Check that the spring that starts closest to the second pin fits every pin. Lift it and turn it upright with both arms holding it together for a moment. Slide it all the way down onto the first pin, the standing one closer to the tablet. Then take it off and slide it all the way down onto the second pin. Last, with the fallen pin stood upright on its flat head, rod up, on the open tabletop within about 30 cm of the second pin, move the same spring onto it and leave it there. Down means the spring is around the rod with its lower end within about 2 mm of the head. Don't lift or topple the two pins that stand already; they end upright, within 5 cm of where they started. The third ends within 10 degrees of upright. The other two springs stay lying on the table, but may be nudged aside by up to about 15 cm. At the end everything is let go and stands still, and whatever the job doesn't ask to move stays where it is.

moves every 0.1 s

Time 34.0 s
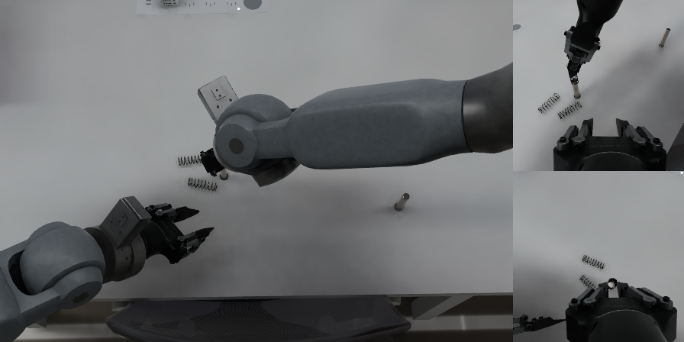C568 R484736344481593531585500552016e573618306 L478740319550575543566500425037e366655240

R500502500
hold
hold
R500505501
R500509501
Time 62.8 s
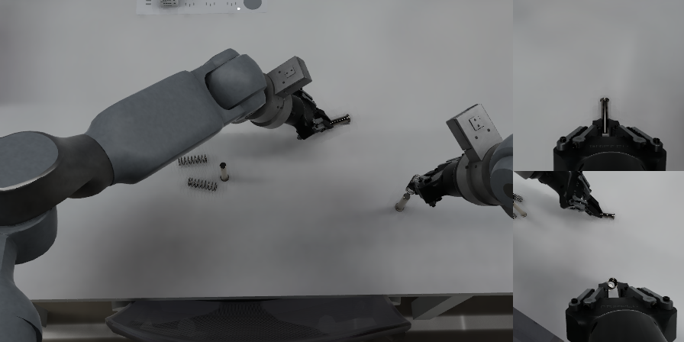C568 R561728330481593531585500552016e621591267 L533756370558579520532501405011e430658298

L500487500501501500490
L500477501504504502490
L499472501506507505490
L500475499509510507490
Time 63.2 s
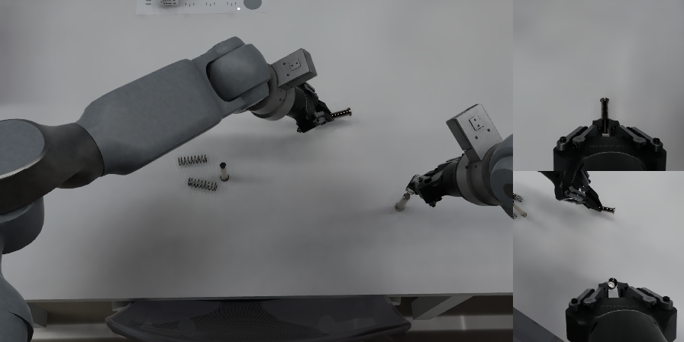C568 R561728330481593531585500552016e621591267 L533748370555581522525509404011e428653299

L500481497510512508490
L498487496510513509490
L499487497510513509490
L500488497510512508490
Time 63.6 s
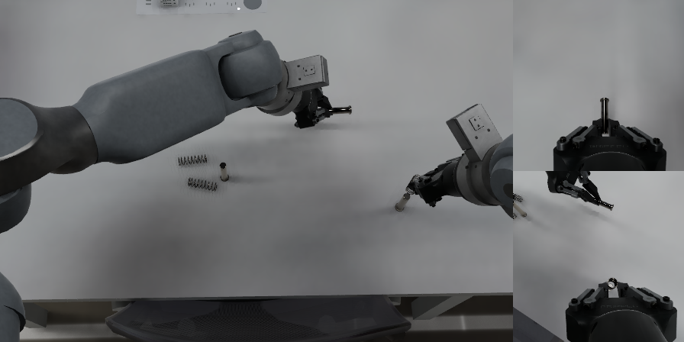C568 R561728330481593531585500552016e621591267 L531742370549584525506525403011e427645302

L501489496510513508490
L501489496510513509490
L500489496510513509490
L501491495510513509490
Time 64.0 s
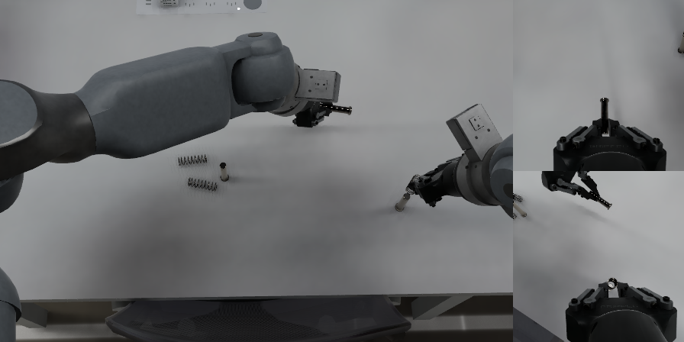C568 R561728330481593531585500552016e621591267 L531739369543585530485539409011e428637303

L500493495510513509490
L501492495510513509490
L500492496510513509490
L500493496510513509490
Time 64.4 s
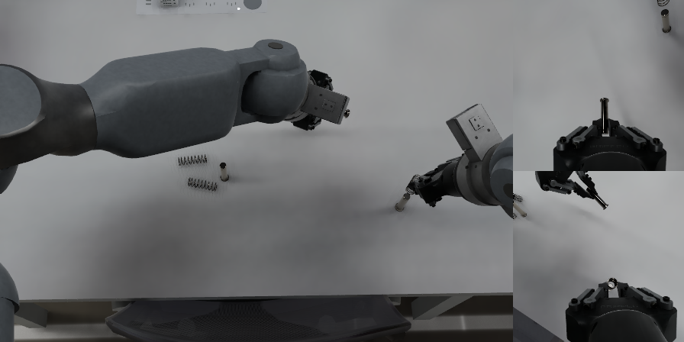C568 R561728330481593531585500552016e621591267 L530736368537586535464548420011e430630305

L500494495510513509490
L500495495510513509490
L500495495510513509490
L500496495510513509490
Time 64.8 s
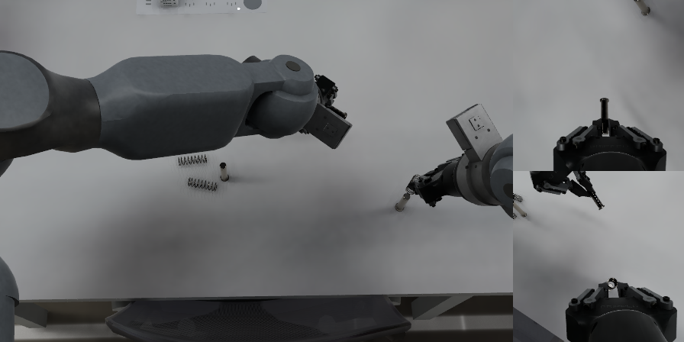C568 R561728330481593531585500552016e621591267 L529734367533585542444553437011e432624305

L500496495510513508490e501494500
L499497495510513509490e500497500
L498499495509512509490
L498500495510513509490
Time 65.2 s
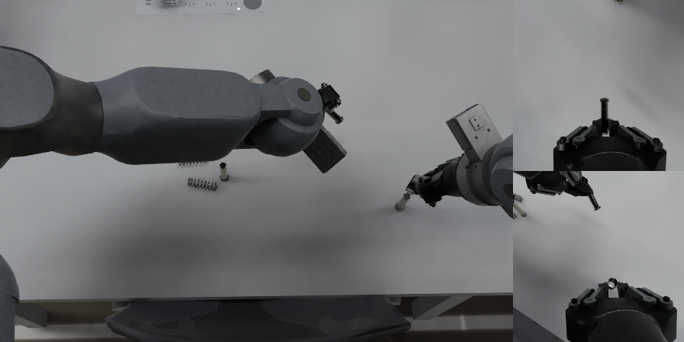C568 R561728330481593531585500552016e621591267 L528733367531582549427553457011e433621306

L499499496510513509490
L498500495510512509490
L499500496510513509490e500501500
L499501495510513509490e498505500
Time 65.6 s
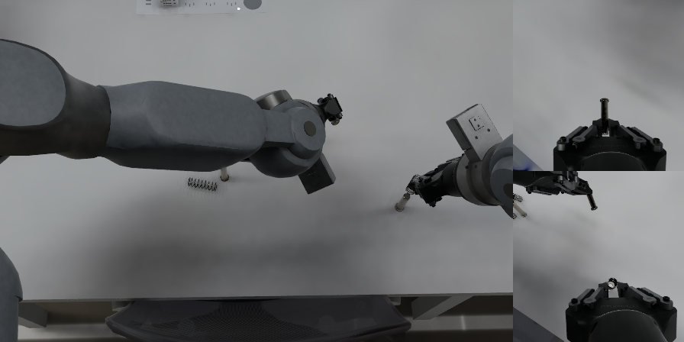C568 R561728330481593531585500552016e621591267 L528732366530577556415548480011e436618306

L498504494509511508490
L498505494509512509490
L499503495510513510490e501503500
L498501498511512509490e496508500
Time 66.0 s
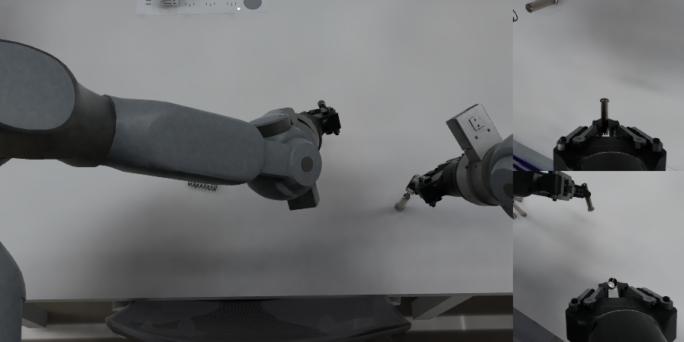C568 R561728330481593531585500552016e621591267 L527733365531572562407538503011e437618306

L497506495509511508490
L497507495509512509490
L499506496510513510490e500507500
L500504497510512509490e495512500
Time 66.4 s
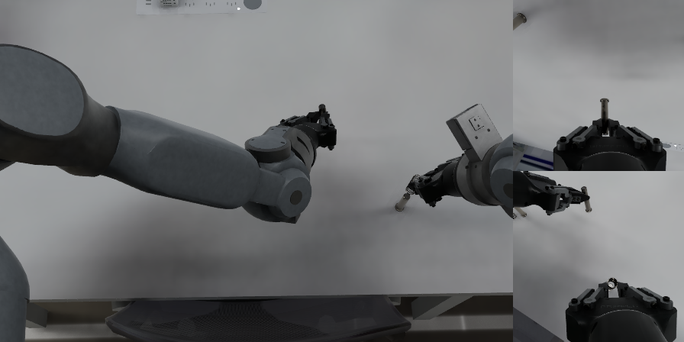C568 R561728330481593531585500552016e621591267 L527734365534566567406523525011e438620306

L497509496508511508490
L497509496509512509490
L497509497510512510490e499511500
L499509498508509507490e492518499
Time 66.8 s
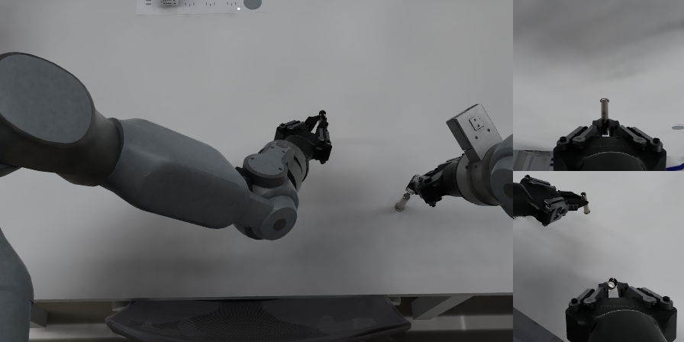C568 R561728330481593531585500552016e621591267 L526737364538560570410507543011e439623306

L497513498504505504490
L498510499503504503490
L499507500503503503490e490517498
L500508498502502502490e484522497
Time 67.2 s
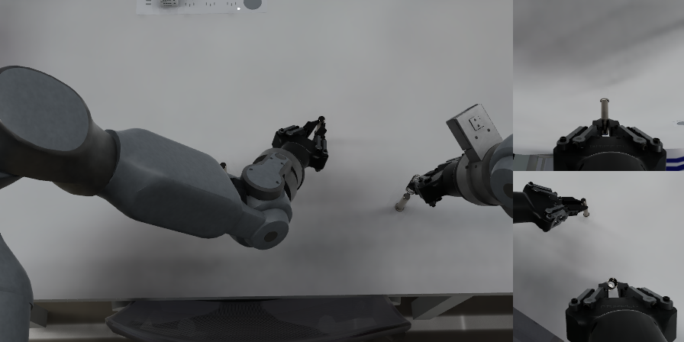C568 R561728330481593531585500552016e621590267 L526741363539559571413500548011e436629306

L497509499
L499506501
L500504501501501500490e487516496
L501502500e487515496
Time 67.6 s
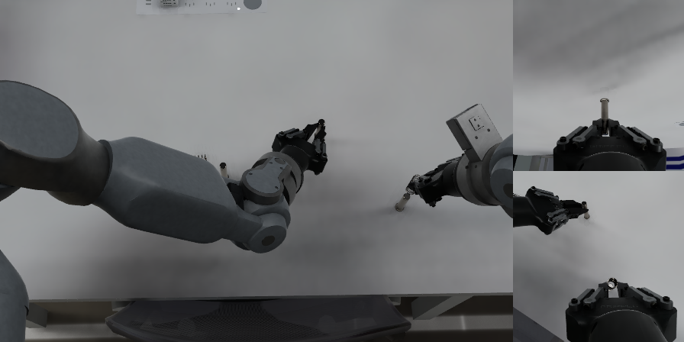C568 R561728330481593531585500552016e621590267 L526743363540558571413499550011e433635305

L496503500
hold
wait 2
L500502501
L500505500
